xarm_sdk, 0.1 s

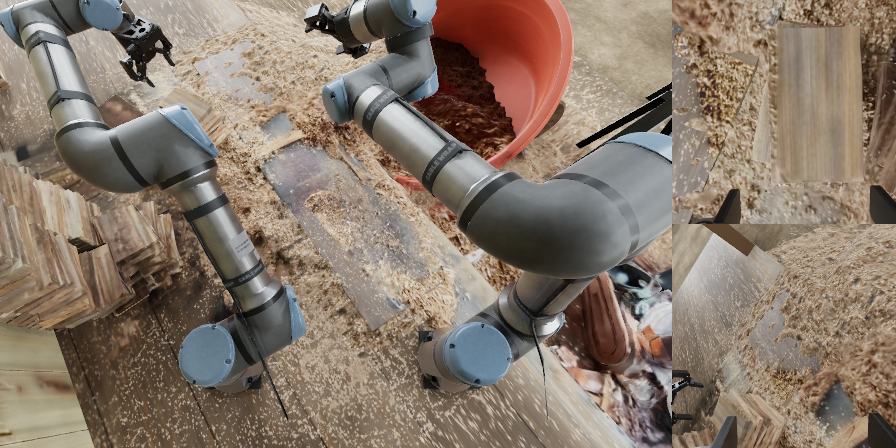R 685 37 387, 54 54 -64, -2 -76 -65, 88. L 778 523 204, -2 -15 -99, -84 53 -7, 88. Camera -43 -2 949, 41 1 -91, 0 -100 -2
right.set_servo_cartesian([684.7, 37.5, 387.3, -134.7, -23.7, -23.7])
right.set_gripper_position(849)
left.set_servo_cartesian([778.3, 522.7, 203.7, -176.2, -7.7, -122.8])
left.set_gripper_position(850)

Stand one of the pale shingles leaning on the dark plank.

right.set_servo_cartesian([718.8, 146.7, 328.7, -125.6, -17.2, -24.6])
left.set_servo_cartesian([778.3, 522.7, 203.5, -176.1, -7.6, -122.9])
